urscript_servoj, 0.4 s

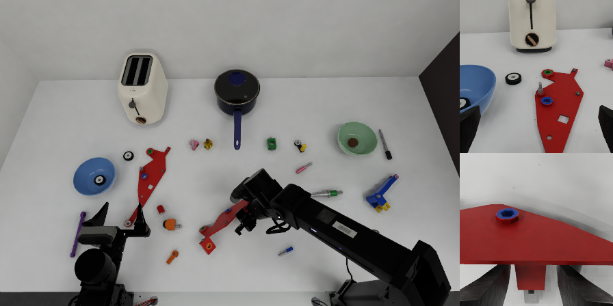R joints 42 90 60 -38 -10 0, 236 -41 37, 9 39 -92, 71 -67 -21, 39. L joints -2 1 -1 -7 -2 1, 242 299 100, 98 0 -18, 0 -100 -3, 88. Camera 56 -1 805, 44 1 -90, 0 -100 -1
servoj([0.7388, 1.5716, 1.0489, -0.6658, -0.1819, -0.0043]) # right
rq_move(143) # right
servoj([-0.0354, 0.0095, -0.0232, -0.1155, -0.0352, 0.0205]) # left
rq_move(0) # left

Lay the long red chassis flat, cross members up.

servoj([0.7465, 1.5804, 1.0472, -0.6539, -0.1689, -0.0013]) # right
rq_move(255) # right
